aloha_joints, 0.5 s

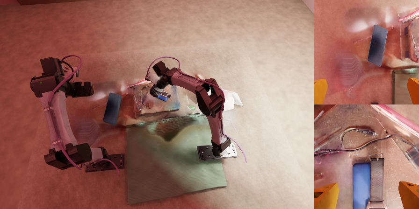R joints 34 124 96 -37 -9 -20, 411 -4 61, 26 37 -89, 83 -56 1, 70. L joints 13 78 98 -83 5 11, 280 359 301, 46 1 -89, 2 -100 0, 93. Camera -161 27 948, 46 -3 -89, -9 -100 -2
[0.229, 1.365, 1.714, -1.447, 0.095, 0.185, 1.00, 0.591, 2.158, 1.672, -0.644, -0.160, -0.352, 0.75]

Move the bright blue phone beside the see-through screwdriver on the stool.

[0.229, 1.365, 1.714, -1.447, 0.095, 0.185, 1.00, 0.589, 2.211, 1.611, -0.571, -0.160, -0.352, 0.76]
